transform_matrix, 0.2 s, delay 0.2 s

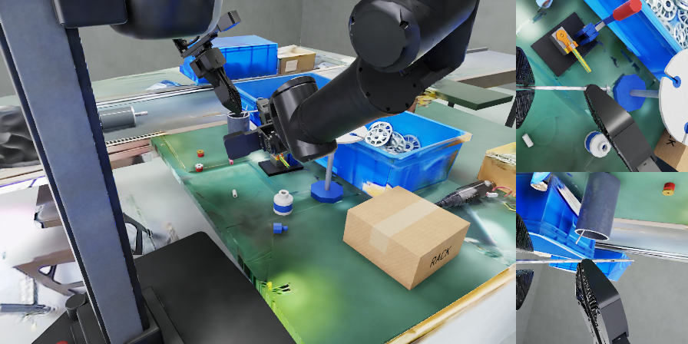R 259 55 208, 37 92 -14, -14 20 97, 15. L 226 115 201, 31 -46 -83, -83 -56 0, 3. Camera -246 -626 523, 51 70 -50, 81 -59 0
right matrix: -0.919 -0.139 0.370 0.259 0.339 0.204 0.919 0.055 -0.203 0.969 -0.140 0.208; gripper: 0.015
left matrix: 0.461 -0.831 0.312 0.226 -0.690 -0.557 -0.462 0.115 0.558 -0.002 -0.830 0.201; gripper: 0.003

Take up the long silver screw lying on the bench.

right matrix: -0.919 -0.139 0.369 0.259 0.338 0.203 0.919 0.054 -0.203 0.969 -0.140 0.208; gripper: 0.000
left matrix: 0.459 -0.831 0.315 0.226 -0.694 -0.557 -0.457 0.115 0.555 -0.008 -0.832 0.201; gripper: 0.022
